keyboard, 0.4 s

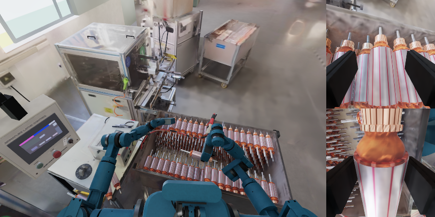R 239 969 524, -6 100 1, -37 -1 -93, 47. L 39 1074 922, 40 64 66, 92 -30 -27, 53. Camera 1202, -1 71 70, 100 2 0

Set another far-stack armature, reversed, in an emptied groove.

R> a12 f30 s3 k2 e11 l5 x45 L> x1
